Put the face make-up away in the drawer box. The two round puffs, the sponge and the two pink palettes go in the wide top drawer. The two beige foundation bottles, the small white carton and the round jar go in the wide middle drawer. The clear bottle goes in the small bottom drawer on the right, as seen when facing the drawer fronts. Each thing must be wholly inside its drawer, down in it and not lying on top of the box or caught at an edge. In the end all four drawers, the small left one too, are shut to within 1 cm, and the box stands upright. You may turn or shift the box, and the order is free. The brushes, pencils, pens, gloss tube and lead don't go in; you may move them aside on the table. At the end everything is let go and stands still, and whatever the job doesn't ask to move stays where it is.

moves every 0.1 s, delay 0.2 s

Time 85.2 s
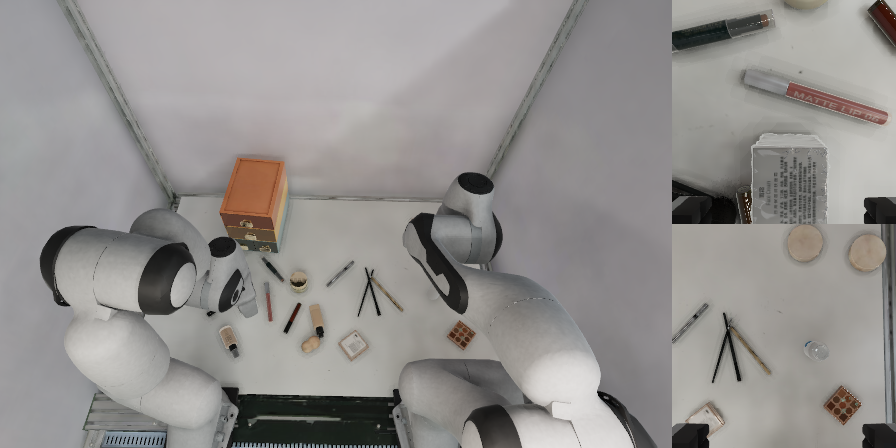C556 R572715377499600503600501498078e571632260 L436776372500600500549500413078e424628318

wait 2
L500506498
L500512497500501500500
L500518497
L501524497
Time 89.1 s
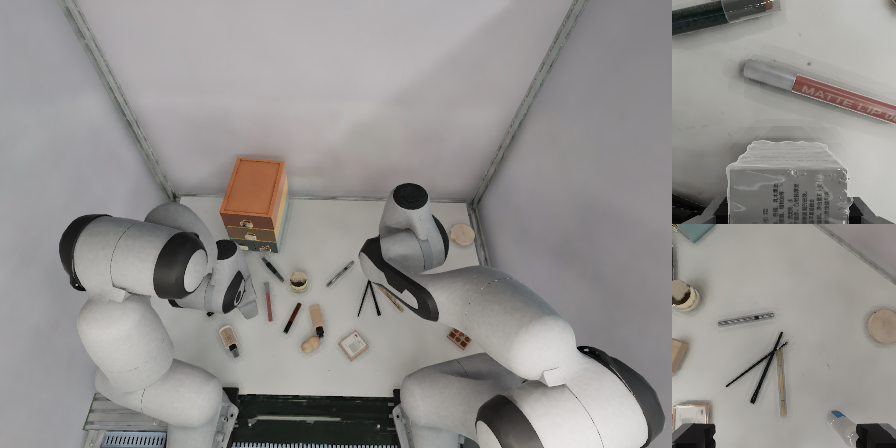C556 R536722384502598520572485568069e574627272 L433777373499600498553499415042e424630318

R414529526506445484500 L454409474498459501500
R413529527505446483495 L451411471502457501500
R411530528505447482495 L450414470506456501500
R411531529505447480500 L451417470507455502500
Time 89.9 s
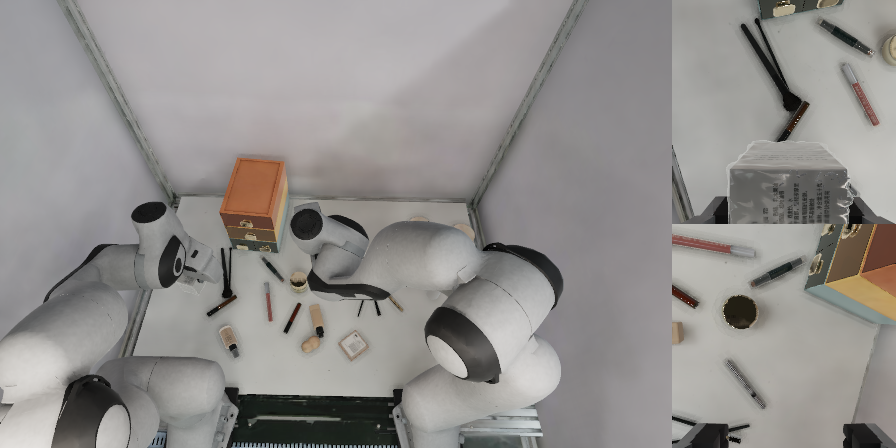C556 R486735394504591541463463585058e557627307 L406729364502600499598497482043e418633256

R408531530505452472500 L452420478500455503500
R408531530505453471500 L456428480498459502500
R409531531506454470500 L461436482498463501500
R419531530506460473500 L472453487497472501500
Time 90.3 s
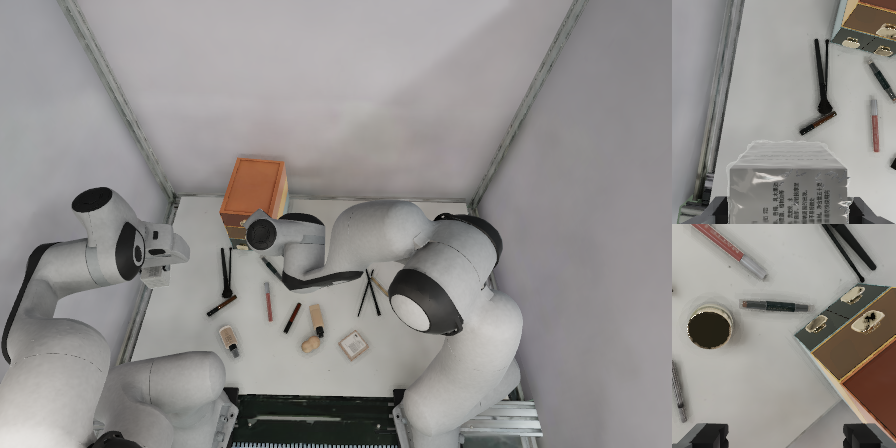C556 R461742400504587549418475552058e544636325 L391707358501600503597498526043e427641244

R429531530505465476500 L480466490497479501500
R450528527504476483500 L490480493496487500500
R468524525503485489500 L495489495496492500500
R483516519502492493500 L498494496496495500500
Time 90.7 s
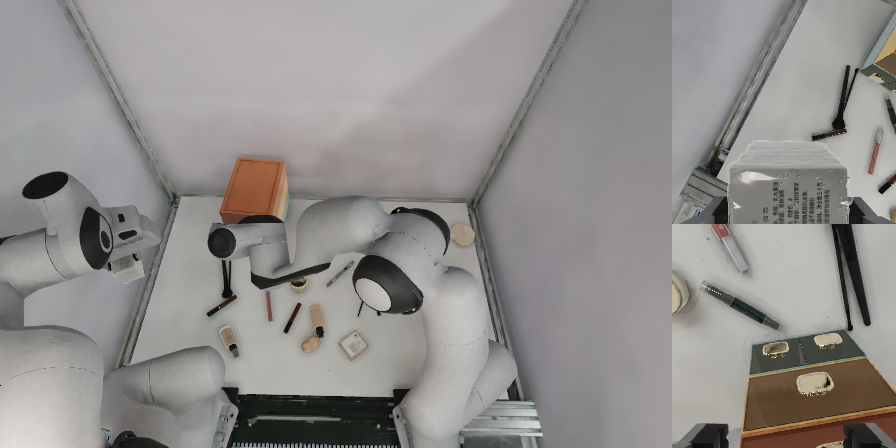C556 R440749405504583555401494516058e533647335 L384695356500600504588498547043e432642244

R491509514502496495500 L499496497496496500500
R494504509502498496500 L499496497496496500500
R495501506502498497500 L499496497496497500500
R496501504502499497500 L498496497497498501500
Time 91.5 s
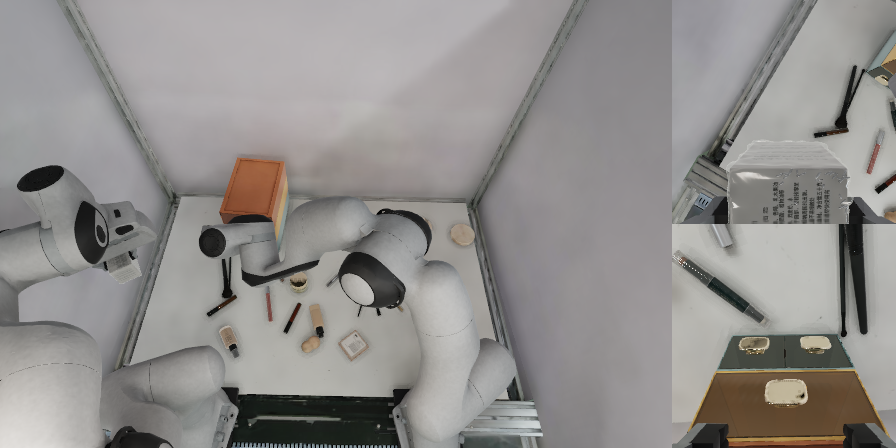C556 R436753409505582557400500509058e528654339 L384693355500600500586500551043e432641245

hold
hold
hold
hold
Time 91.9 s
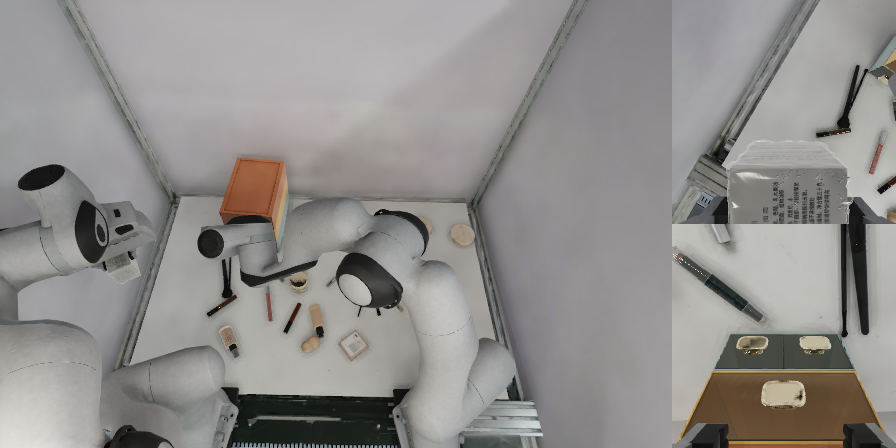C556 R435754410506582557400501509058e527655340 L383693355500600500586500551043e432641245

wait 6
R501505502
R501511505
R502523512
R502534518
R500536520
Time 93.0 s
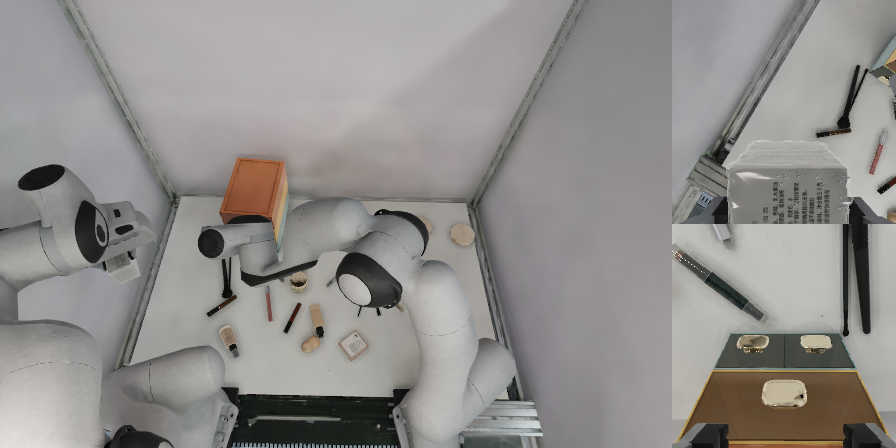C556 R436754411506582557400501509058e527656340 L383693355500600500586500551043e432641245

R497534520
R495527516499500504500
R494521514500500504500
R493513510500500504500
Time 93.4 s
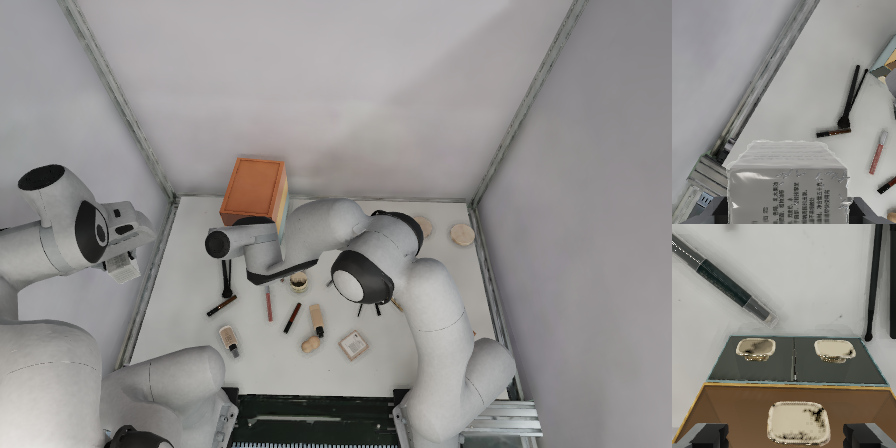C556 R438763415508582557400503509058e525660344 L383693355500600500586500551043e432641245

R494507506500501504500
R494504504500501504500
R494502502500500503500
R495502502500500503500
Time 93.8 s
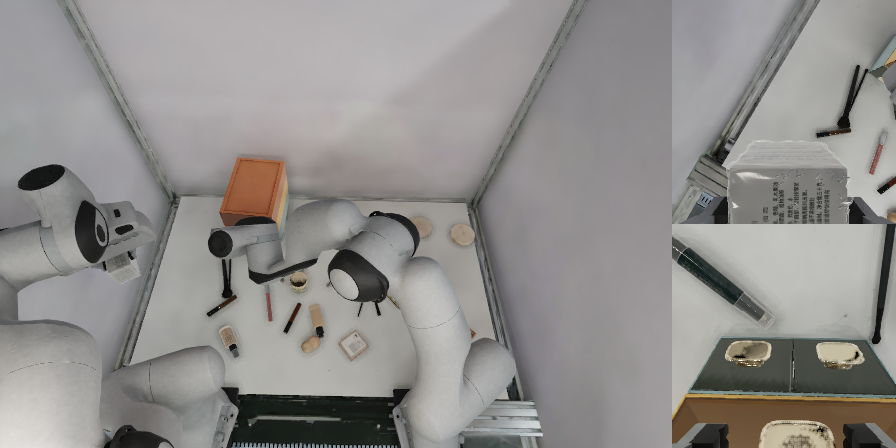C556 R438767418507582557400503508058e524664345 L383693355500600500586500551043e432641245

R495503501500500503500
R496503501
R498503501
R499502501
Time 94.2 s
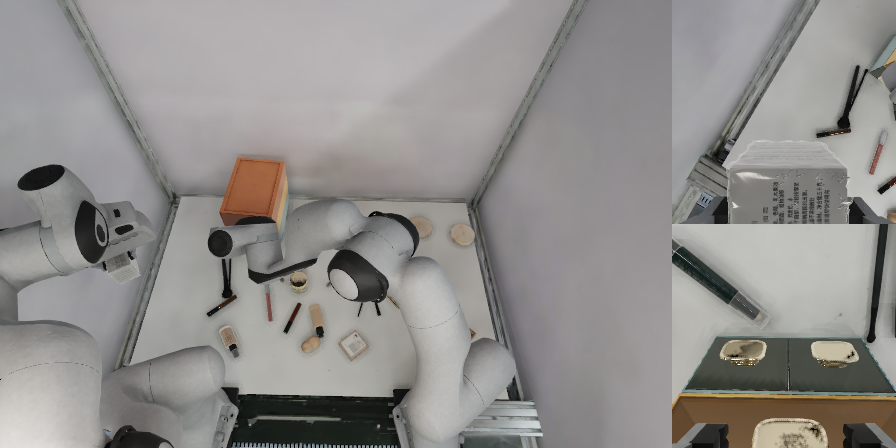C556 R437767418506582557400501508058e524664346 L383693355500600500586500551043e432641245

hold
hold
hold
hold
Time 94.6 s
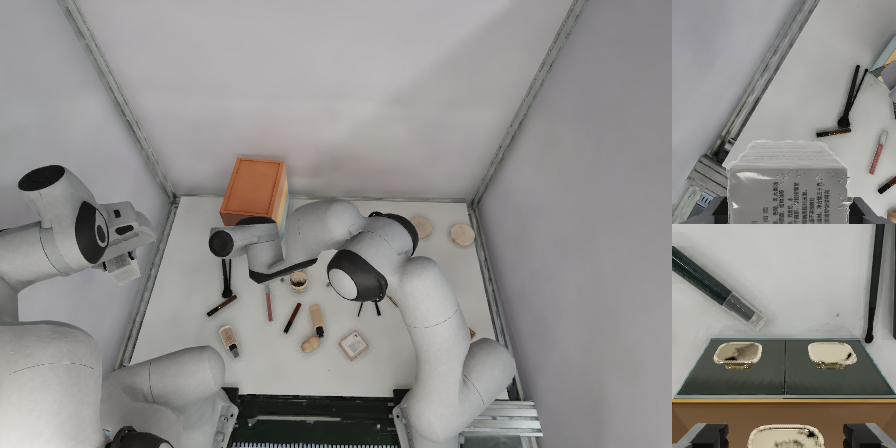C556 R436768418505582557400500508058e524665346 L384693355500600500586500551043e432641245

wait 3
R501499500500500500495
R501499500500500500495
R501499500500500500493
R501499500500500500493
R501499500500500500493
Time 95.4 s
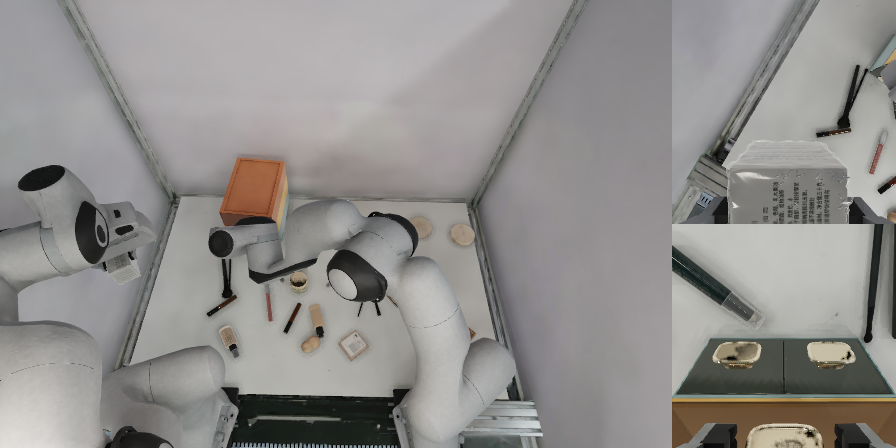C556 R436768418505582557400500508051e524665346 L384693355500600500586500551043e432641245

R501499500500500500493
R501499500500500500493
R501499500500500500493
R500499494500500500495
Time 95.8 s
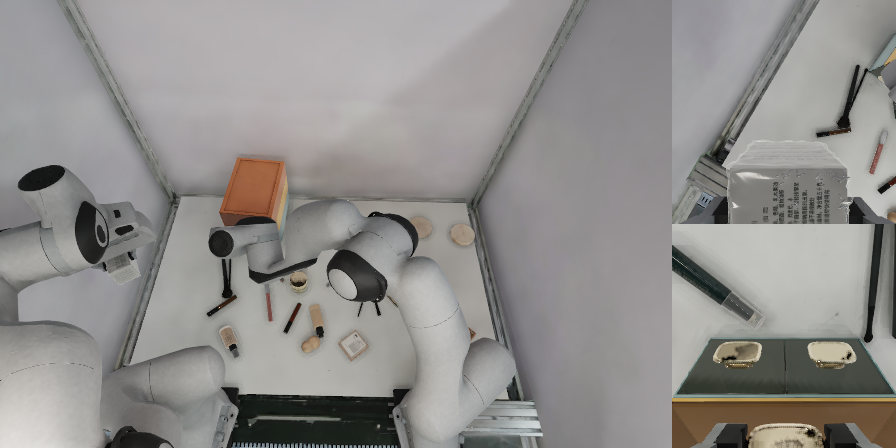C556 R436768418505582557400500508039e524665346 L384693355500600500586500551043e432641245

R499499488500500500495
R498499477500500500506
R497499466
R496499452
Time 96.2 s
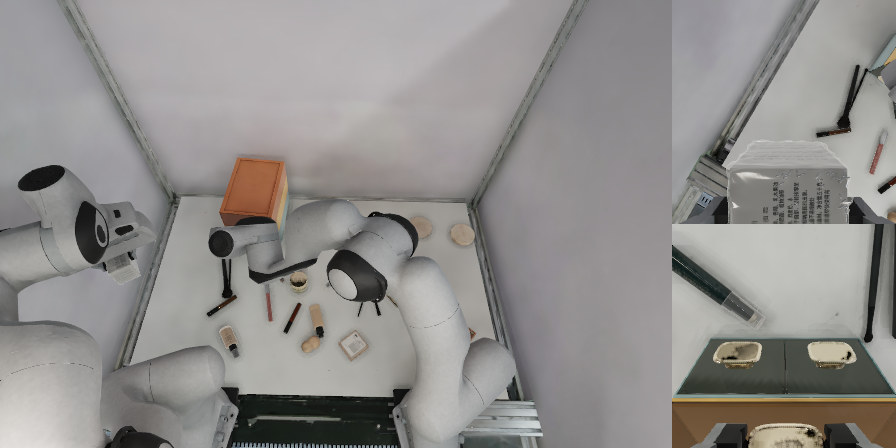C556 R436768418505582557400500508039e524664346 L384693355500600500586500551043e432641245

R496499442
R496499436
R497499433
R498499432
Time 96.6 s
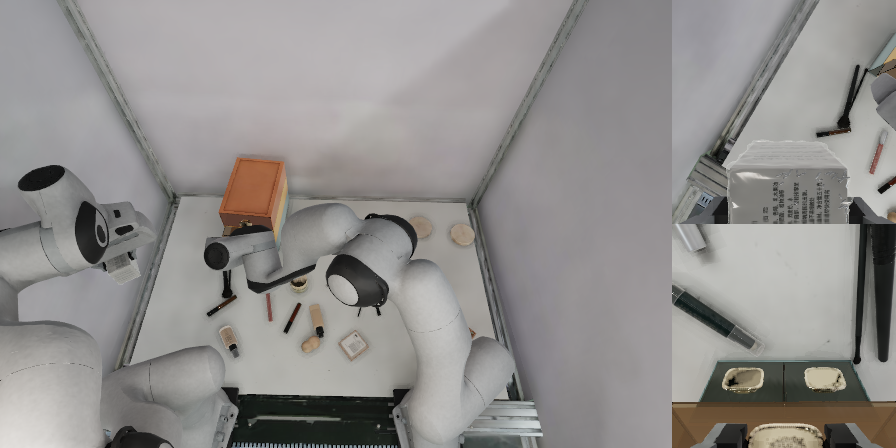C556 R434768406505582558400500509039e523660341 L384693355500600500586500551043e432641245

R498499433
R499499434
R500499436
R501498447
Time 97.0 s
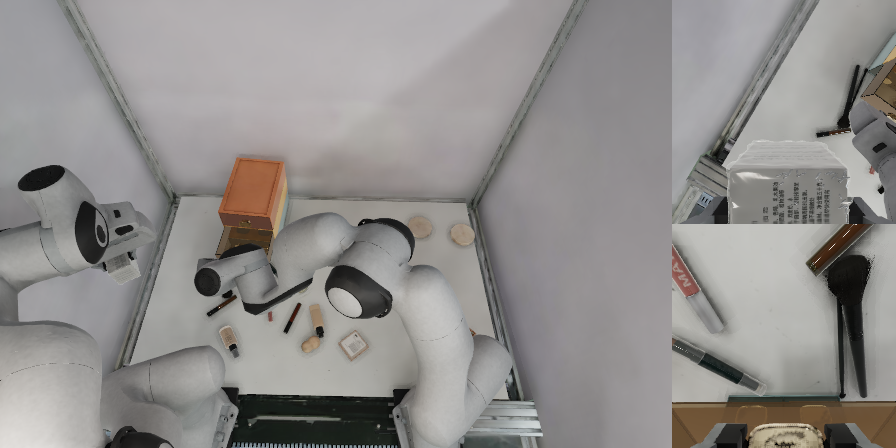C556 R433768390505582557400499509039e521656335 L383693355500600500586500551043e432641245

R502498458
R503498474
R504498485
R505498491
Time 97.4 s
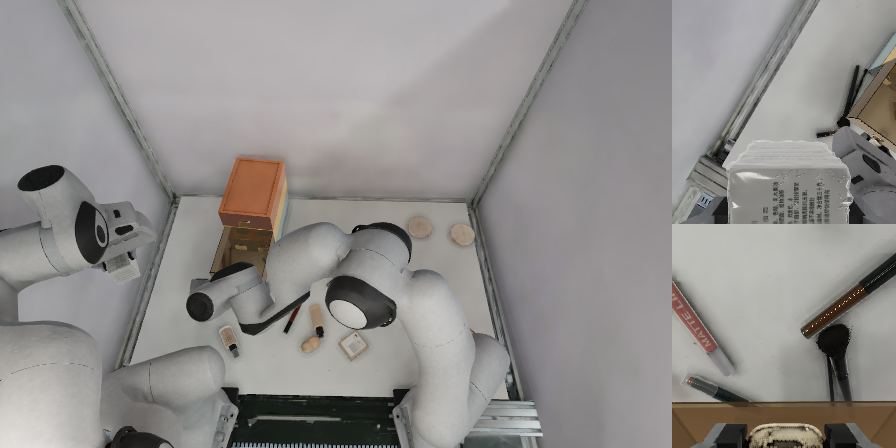C556 R431768376504582558400499509039e521653331 L383693355500600500586500551043e432641245

R505498493
R505498493
R505498494
R505498495
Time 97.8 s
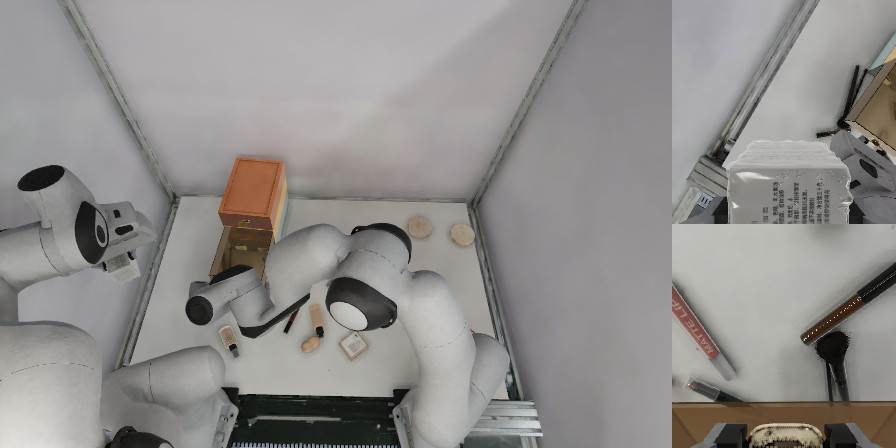C556 R431768374504582558400499509039e521653330 L383693355500600500586500551043e432641245

R504498498
R504498500
R503498502
R503498503
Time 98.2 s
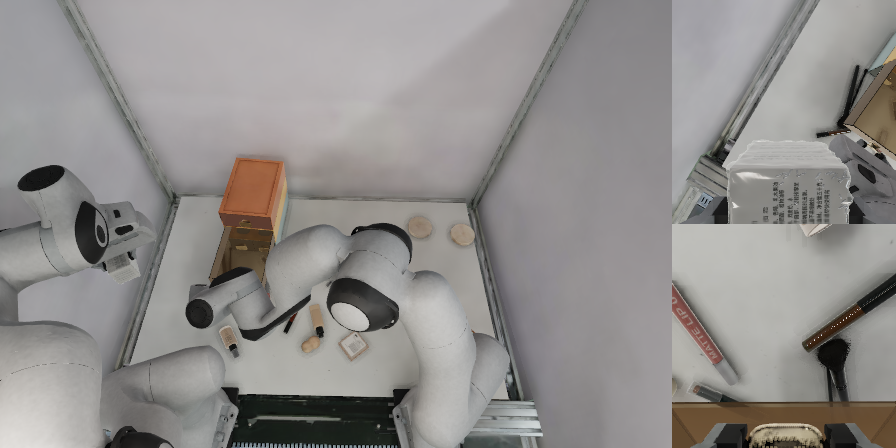C556 R432768372504582557400499508039e521652329 L383693355500600500586500551043e432641245

R502498503
R502498503
R501498503
R501499502
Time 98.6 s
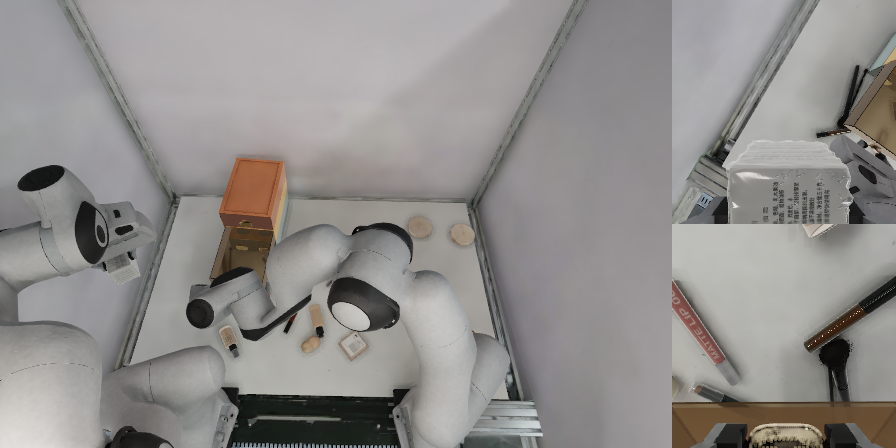C556 R432768372504582557400500508039e521652330 L383693355500600500586500551043e432641245

R501499502
hold
hold
hold
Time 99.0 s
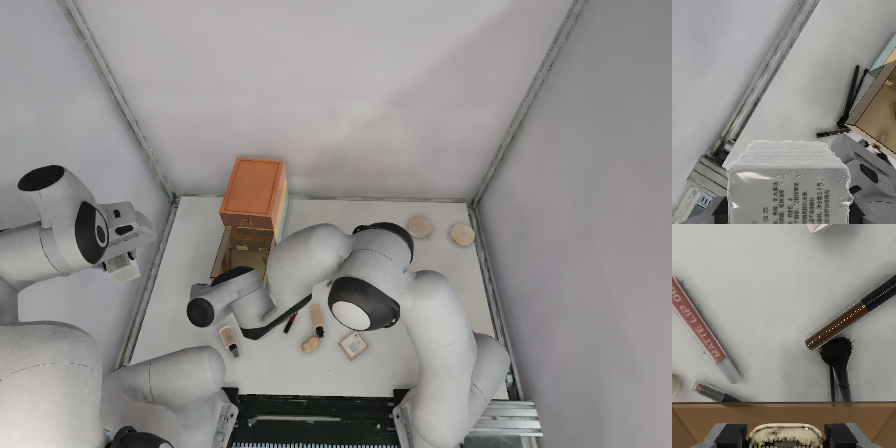C556 R433768373505582557400500508039e521652330 L383693355500600500586500551043e432641245

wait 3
R499500500500501500515
R499500500500500500515
R497500499500499501510
R496503497
R496501493 L505505503500501499500
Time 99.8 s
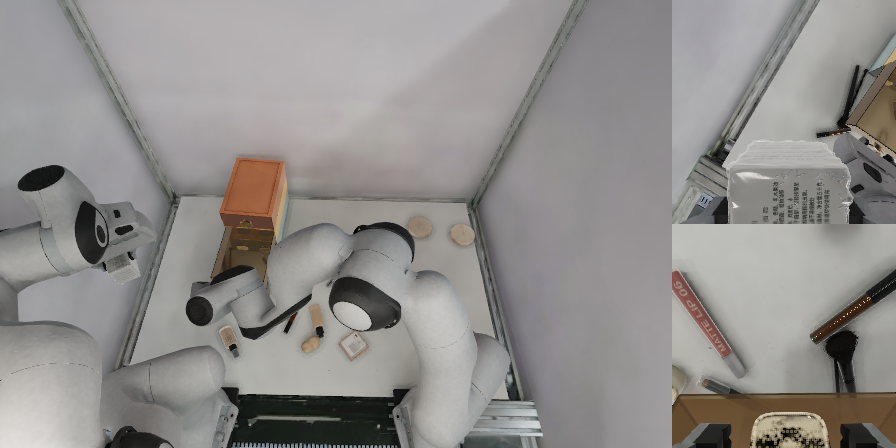C556 R433766374506581558401501510055e522652329 L383693355500600500586500551043e432641245

R496496489 L509510507500503499500
R496480484 L523524516500509499500
R497464480 L536536525500514499500
R504455483498498499500 L552550535499519499500
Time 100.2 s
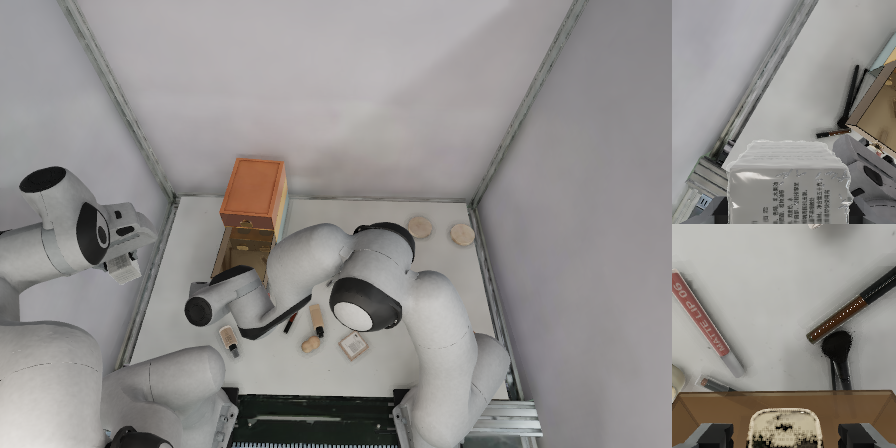C556 R432765372505582557400500510053e523650328 L384696356499600501588500548043e431640245

R512452487497498499500 L561559540499522499500
R534465493492495497505 L564565543498523499500
R553479497487492496505 L565567544498524499500
R571491498481489497500 L564567544497524499500
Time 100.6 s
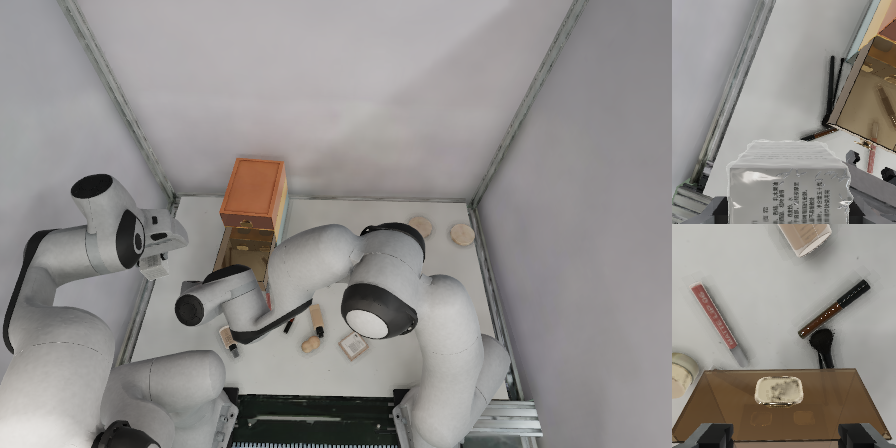C556 R432753367505583555400500509054e527644324 L397709365499600502595500532043e426637249

R582497498478487498500 L563567544497524499500
R576499497480488499500 L558564541496522499500
R565498496484489500500 L552561538496519499500
R553505493487490501500 L538549530496513498500
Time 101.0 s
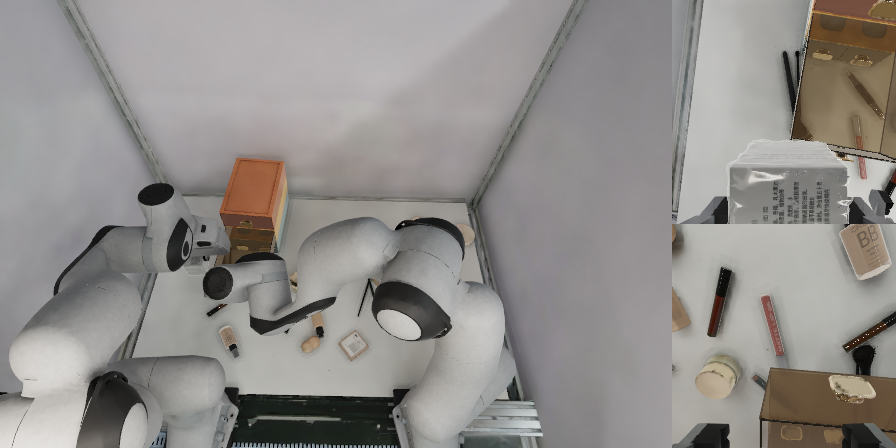C556 R451750368505592538400506500057e540636321 L415728376498600503600501507043e420629265

R545513492488490501500 L527537523497508498500
R549529492486489502500 L516522517497504498500
R555540494484488503500 L511510512498502498500
R557550496483489503500 L509503509
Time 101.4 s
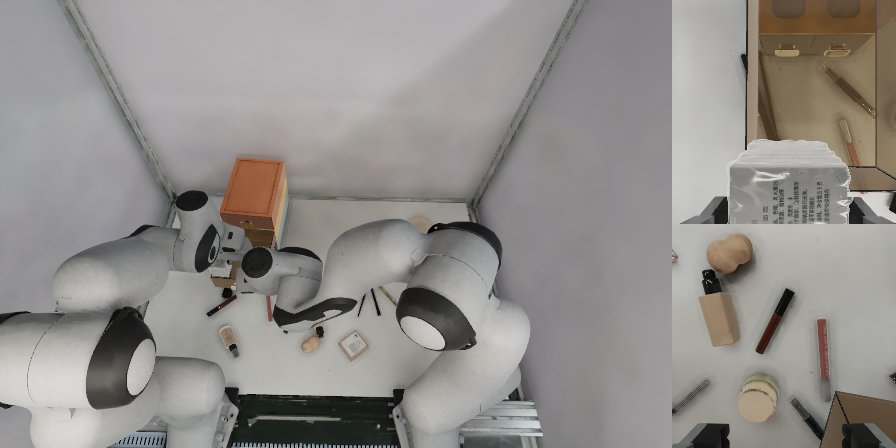C556 R468752367504597523401507490057e549631316 L424743383499600501600502493043e419624285

R555555498484489503500 L509499507
R540557498487491504500 L509499505
R526559499489493504500 L509500505
R510550500493495504500 L508500504
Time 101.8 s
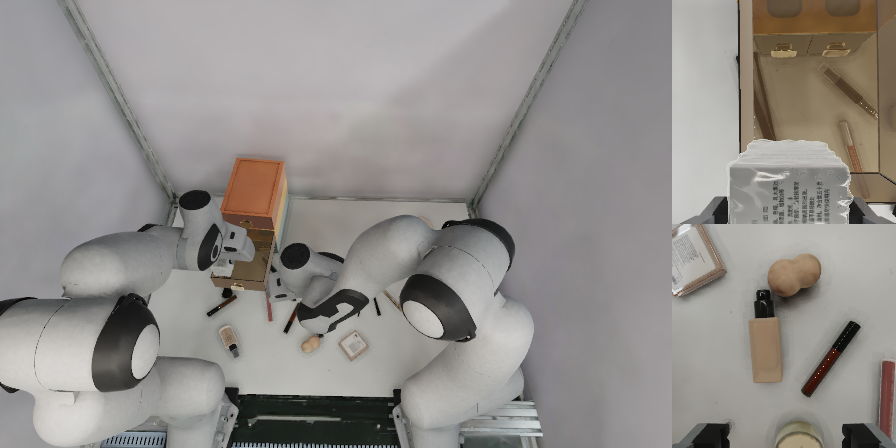C556 R489767366504600506403505478057e551632321 L425744385499600501600501491043e419624289

R500541501496496504500 L506501503
R493527502498497503500 L503501501
R489516503500499503500
R487509504
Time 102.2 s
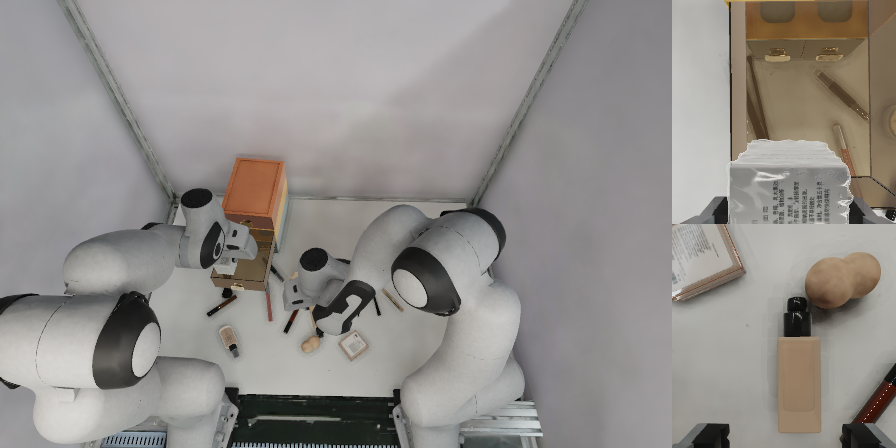C556 R494779365502600499403502475057e551636330 L427744386500600501600500491043e419624290

R488505505
R490505505 L499499498
R491505505 L499499498
R492506504 L499499498
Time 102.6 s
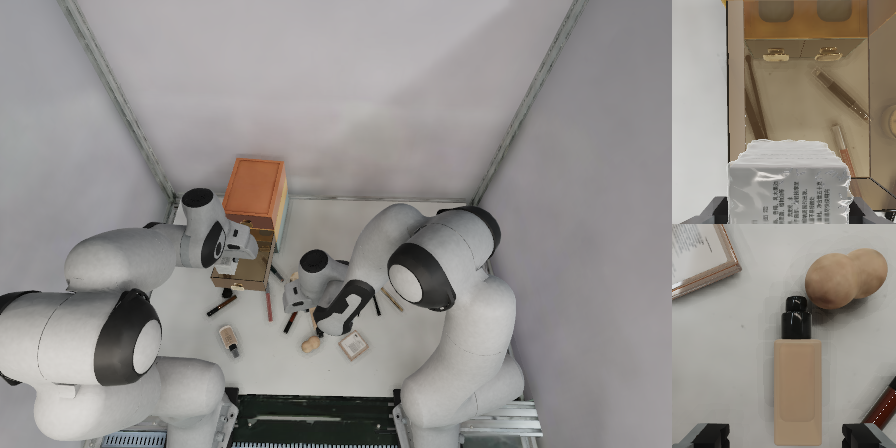C556 R493780365502600499403501474057e550637332 L427745386500600500600500491043e419624291

R494505502 L499499498
R497504501 L499499499
R499502501
R500500500
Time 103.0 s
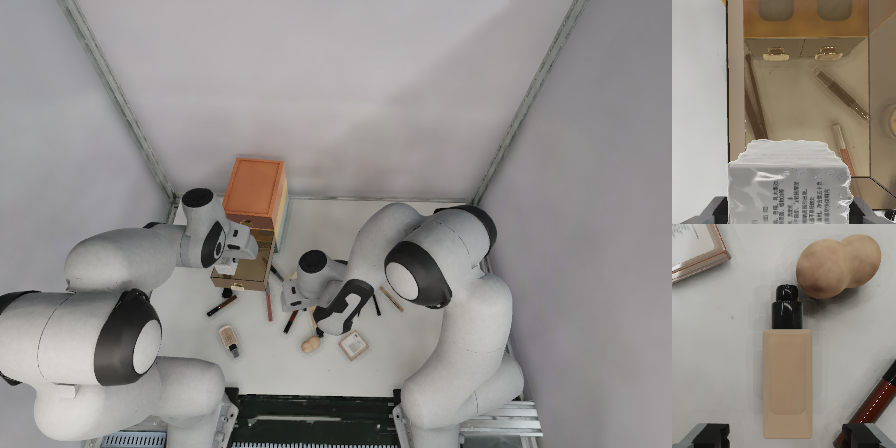C556 R491782366500600500403500474057e549639334 L427745386500600500600500491043e419624291

hold
R500498500
R500498500
R501498500
R501498499
R501498499
R501498499
R501498499
R501498499
R501498499
R501498499
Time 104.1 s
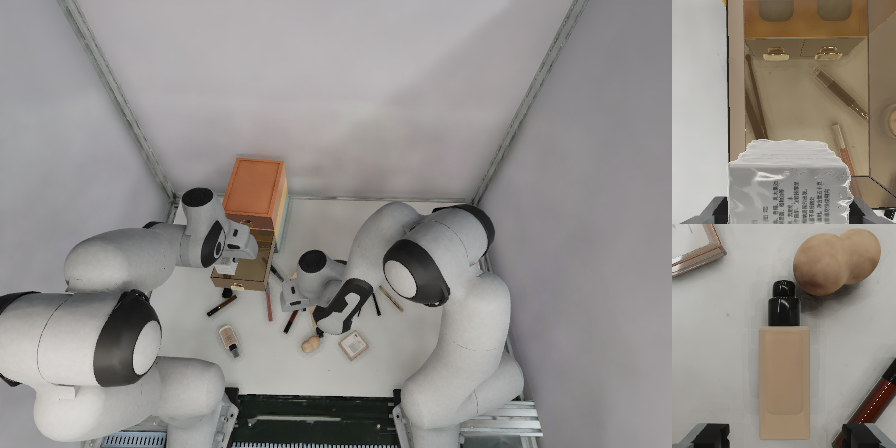C556 R491782366500600500403500475057e549639335 L427744386500600500600500491043e419624291

R501498499
R502503496 L500505501
R503508493 L500510502500499500500
R503515493 L500519503
R503520495 L500528503
R502523498 L500536504
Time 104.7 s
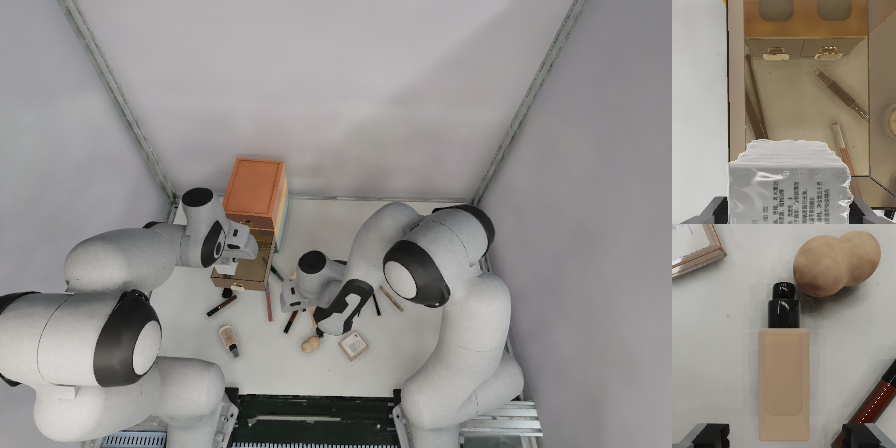C556 R491782365500600501403500474057e548639335 L427745386500600500600500491043e419624291

R501524499 L500541504
R499520501 L500542503
R498515502 L501542503
R496510504 L501537503
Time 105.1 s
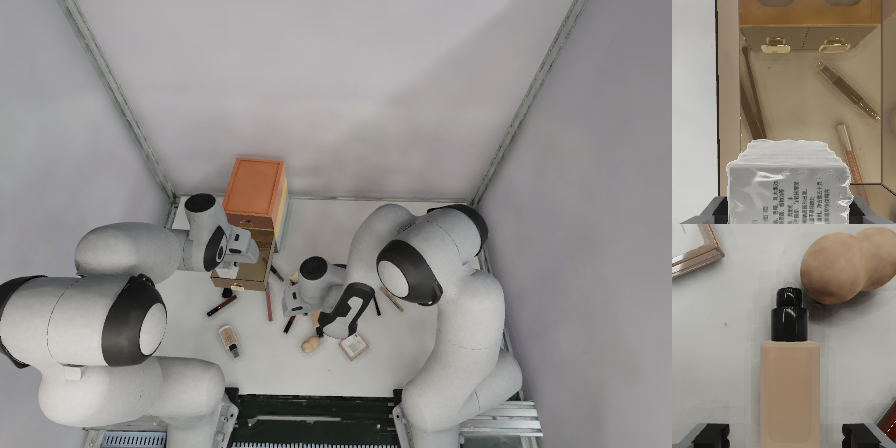C556 R492786364500600501403501474057e546641336 L427752386500600499600499491043e419624298

R496508504 L501532504
R496507504 L501523504
R497507504 L501515504
R497507503 L501509504
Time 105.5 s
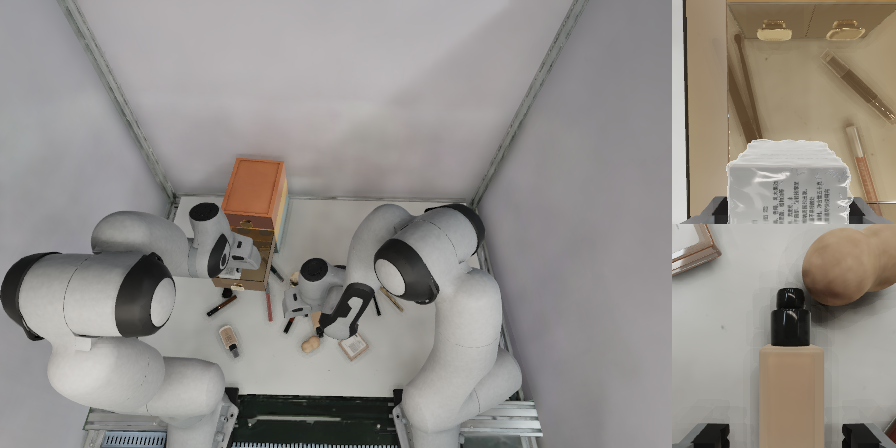C556 R492787363500600501403501474057e545642337 L427760385501600498600499492043e420625307

R498506502 L501506505
R499504501 L501506505
L501506505
L501506503
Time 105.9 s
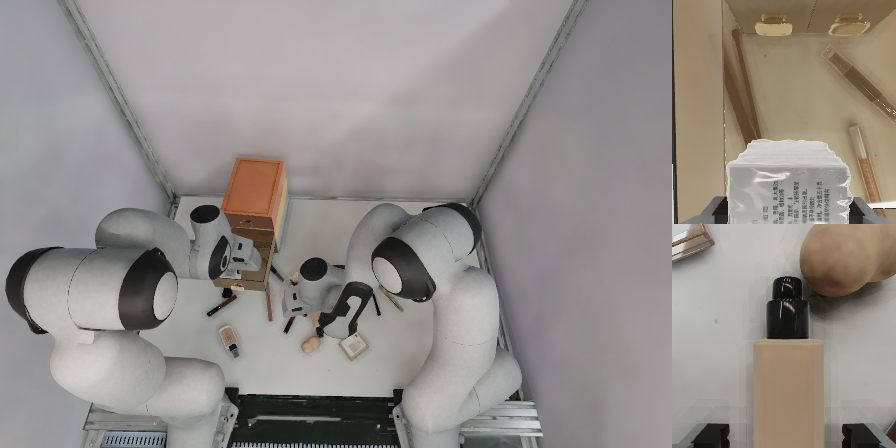C556 R492789364500600500403500474057e545643338 L427762385501600498600499492043e420626309

L500505502
R500498500 L500503501
R500498500
R501498500
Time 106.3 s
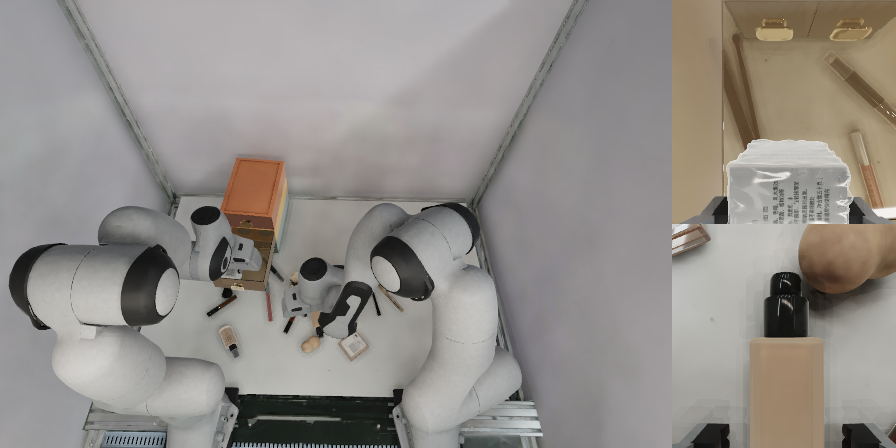C556 R492790364500600500403500474057e544644339 L427763386501600500600499492043e420626311

R501498500
R501498500
R501498500
R501498500
R501498500
R501498500
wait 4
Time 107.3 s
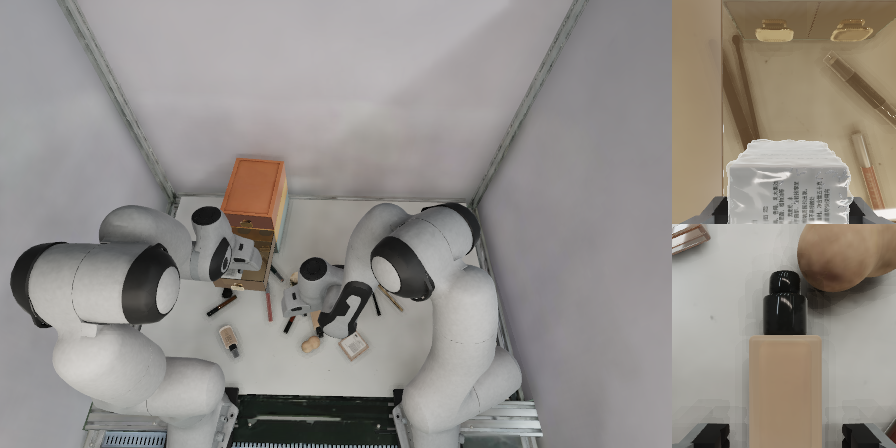C556 R491789365500600500403500474057e544644339 L427764387500600500600500492043e420626311

R501500498
R501500498499500499495 L500499499500500500516
R501500498499500499495 L500499499500500500516
R501500499499500499493 L500499499500500500509
R501499499500500499493
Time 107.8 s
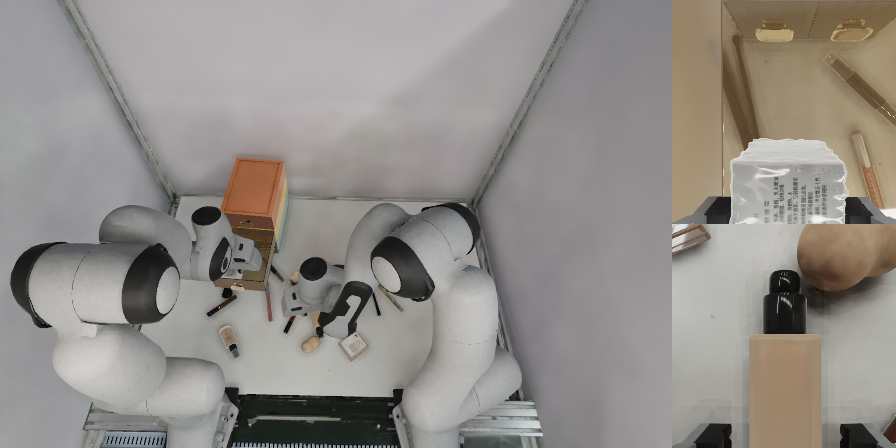C556 R491789365500600500403500474052e544643339 L427764387500600500600500492055e420626311

R501499499500500500493 L500492498
R501499500500500500493 L500485498
R501499500500500500493 L499464497
R500500500500500500493 L499446495
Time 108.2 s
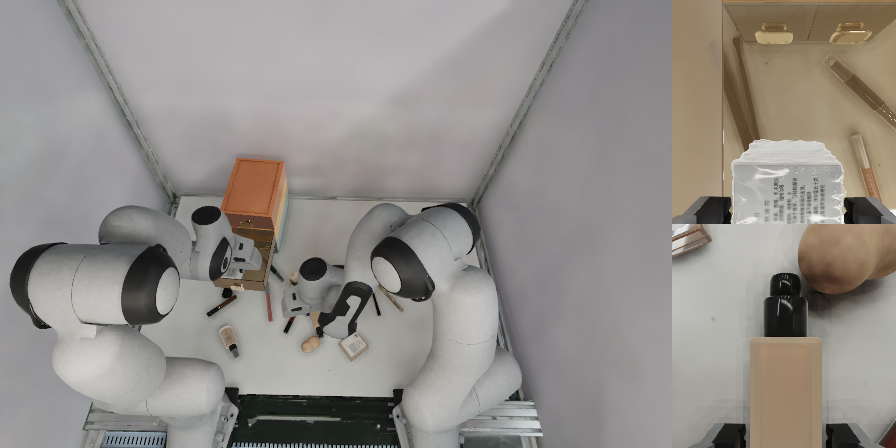C556 R492789364500600500403500474035e544643339 L427762387500600501600500492058e420626308

R500500500500500500493 L492425487499497500500
R500500500500500500495 L486412478500495500500
R500493500500500500495 L481405469501494499500
R500486500500500500506 L478403463501493499500
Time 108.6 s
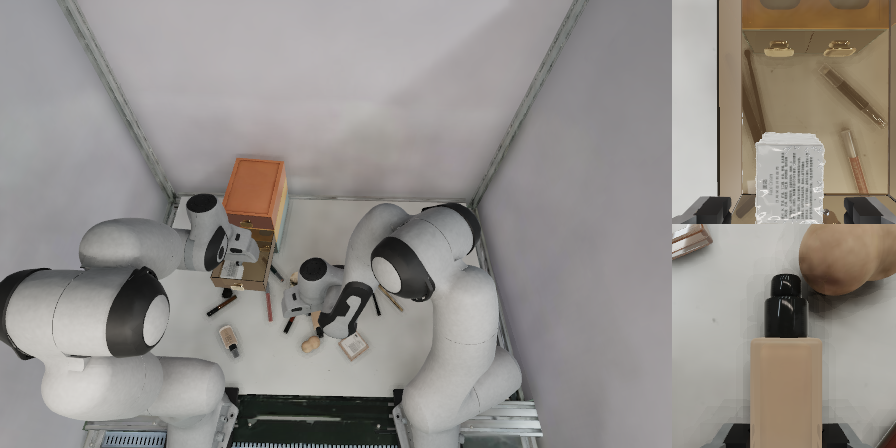C556 R492789364500600500403500474032e545643338 L425746386499600499600501494058e419625292

R498468503500506500500 L478405461501493498500
R496452505500511500500 L478407461501493498500
R488442511500526500500 L479409462501493498500
R483437515501540500500 L479410464501493499500
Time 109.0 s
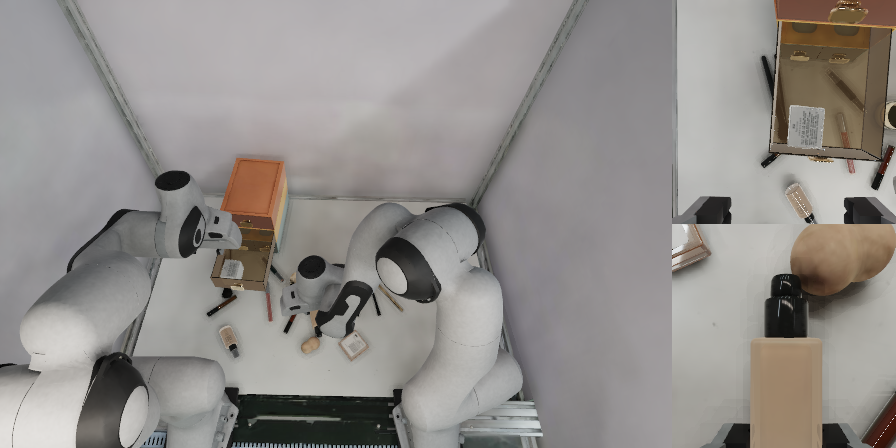C556 R490785364500600499402500479032e547641336 L419720379499600499600501501058e420629267

R476437518502553500500 L479411465500494498500
R470437521502562500500 L479411467500494498500
R465438523501567500500 L479412469499494498500
R461439523500569500500 L479412470499494498500
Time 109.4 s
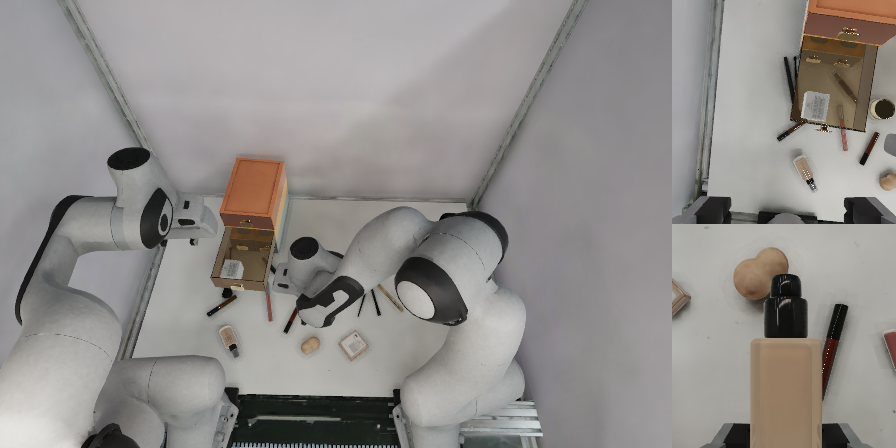C556 R485765369500600500404500529032e551633323 L411689367498600501599502510058e422638247

R459448523500570501500 L481420474498495497500
R458457524500570501500 L483426478498496497500
R459471526499570502500 L487445485498498497500
R459482527498571502500 L491461491497499497500
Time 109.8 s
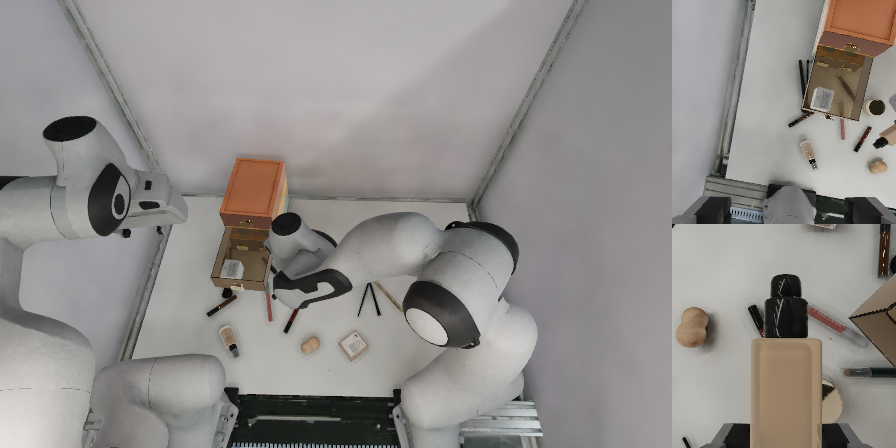C556 R476749374501600501440500580032e552630316 L405666358497600502599502517058e423641243

R457490528498571502500 L495480498497500497500
R455495529497571502500 L498492502496501497500
R454497530498571502500 L499499504496502497500
R453497531498571501500 L499501504497502497500
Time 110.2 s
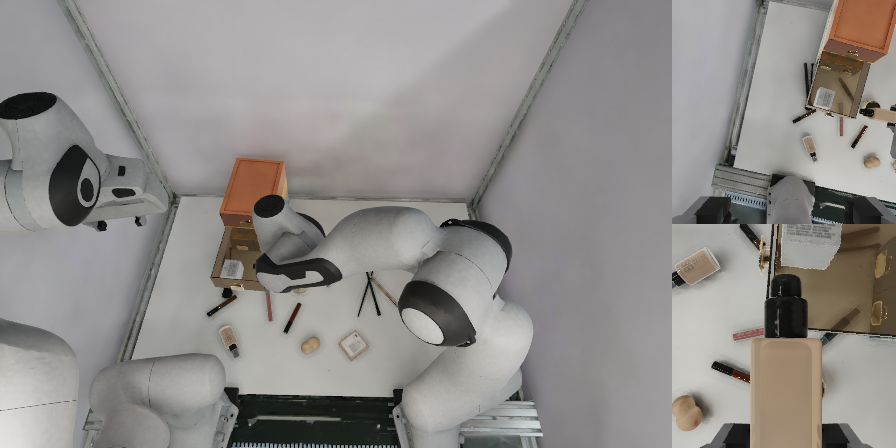C556 R465740381500600501518498598032e549631318 L402653354497600503598502520058e424641243

R453497531498571500500 L499500504497502497500
R453496532499570500500 L500500503498502497500
R455503531499566500500 L500499502498502497500
R458509530500562500500 L501499502499503497500
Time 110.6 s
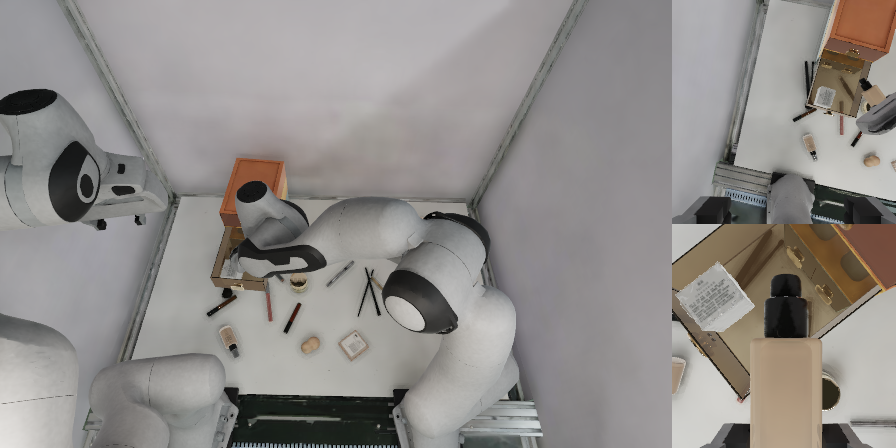C556 R456737386500600500574500567032e544635323 L402653354498600502598502520058e424640244

R464526526499552500500 L502499501499503498500
R468540523499542500500 L503500501500503498500
R476543518499528500500 L504500500
R480540515500517500500 L503500500
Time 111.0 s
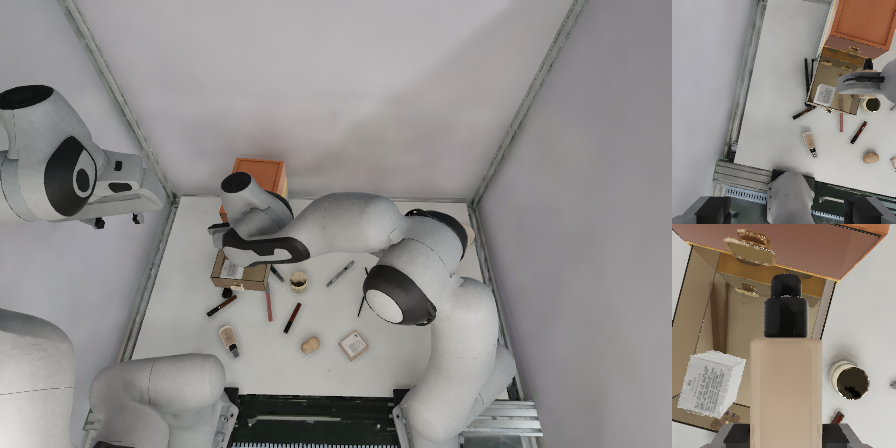C556 R447739392500600500599500512032e537640328 L401653355499600500598501520058e423639246

R484527513501509501500 L502500499
R486514512502505501500
R488506511502502501500
R489503511503501501500
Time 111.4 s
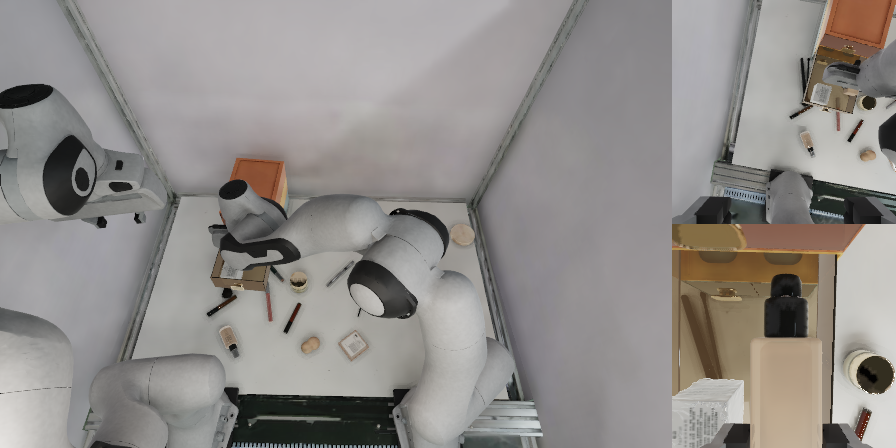C556 R445749393501600498600499494032e532645332 L402653355500600500598500518058e422639246

R490503510
R491504509
R491505507
R493505505
